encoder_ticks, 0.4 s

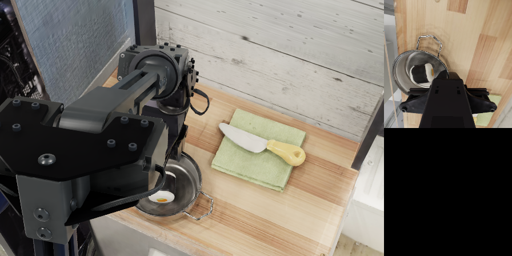R joints 15 20 15 4 56 -87, 318 85 33, -5 -1 -100, 98 17 -5, 7. Camera -5 -104 606, 52 26 -81, 45 -89 0
2219,2271,2224,2089,2689,1053,7

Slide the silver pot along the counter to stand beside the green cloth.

2212,2243,2222,2087,2694,1051,0
